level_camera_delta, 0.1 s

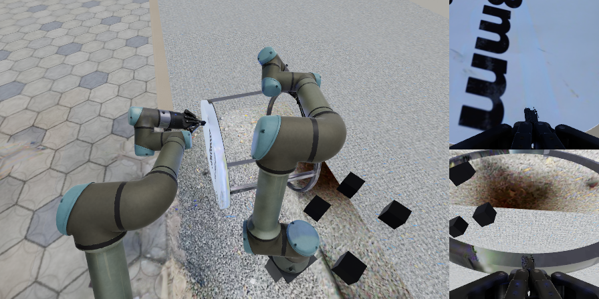R 358 699 906, 62 78 14, -27 3 96, 1. L -103 737 763, 81 46 36, -31 -19 93, 1. Camera 1321, 0 77 63, 100 0 0

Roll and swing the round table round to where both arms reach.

R500500498500500500499 L501500498501501501499
